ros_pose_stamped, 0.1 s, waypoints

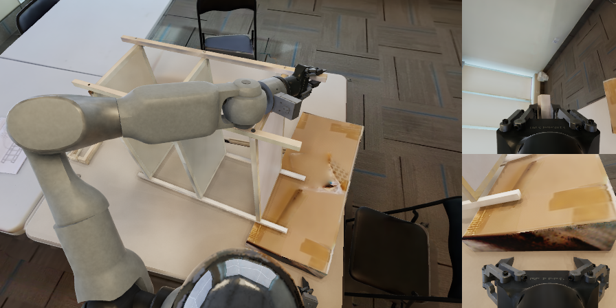R 241 -157 30, 72 9 -69, -6 -98 -19, 102. L 631 -98 587, 76 -59 -26, -34 -3 -94, 22. Camera -2 7 1104, 53 12 -84, 23 -97 1
right_pose: {position: {x: 0.2409, y: -0.1573, z: 0.0301}, orientation: {x: -0.916, y: 0.065, z: -0.389, w: 0.076}}
right_gripper: {position: 0.1018}
left_pose: {position: {x: 0.6311, y: -0.0984, z: 0.5870}, orientation: {x: -0.429, y: 0.667, z: -0.574, w: 0.203}}
left_gripper: {position: 0.0219}

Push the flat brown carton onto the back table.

right_pose: {position: {x: 0.2408, y: -0.1576, z: 0.0297}, orientation: {x: -0.916, y: 0.065, z: -0.389, w: 0.076}}
left_pose: {position: {x: 0.6325, y: -0.0907, z: 0.6071}, orientation: {x: -0.419, y: 0.665, z: -0.583, w: 0.208}}
left_gripper: {position: 0.0000}
